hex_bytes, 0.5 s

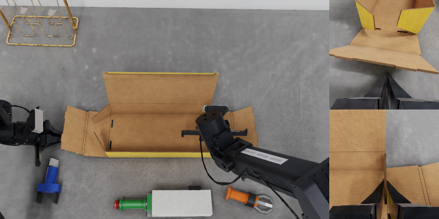R 141 818 376, -1 70 71, 100 2 0, 3. L -269 837 334, 80 58 15, 18 1 -98, 0. Camera 853, 1 89 45, 100 -1 0

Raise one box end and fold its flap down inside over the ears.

800800800800800800FFFA9089A9529C974C463FFF
